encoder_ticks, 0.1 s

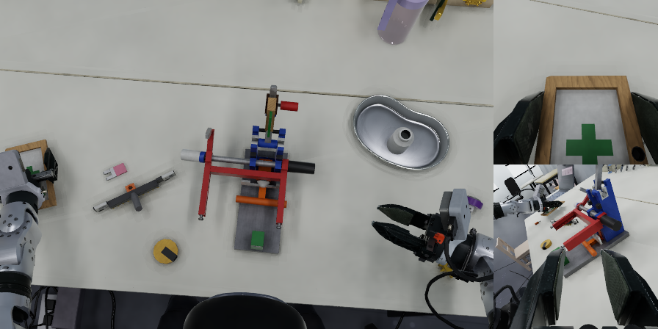R joints 0 -88 19 4 91 1 70, 233 -191 143, 37 92 -11, 80 -38 -46, 31. L joints -11 69 -17 21 -77 7 6, 330 397 36, 84 26 -47, 29 -96 0, 71. Camera 68 2 925, 29 1 -96, 5 -100 0
2049,1051,2260,2090,3079,2055,2848,31,1929,2837,1855,2281,1170,2129,2115,71

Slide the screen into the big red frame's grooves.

2049,1051,2260,2090,3079,2055,2848,32,2006,2894,1879,2231,1158,2103,2044,30
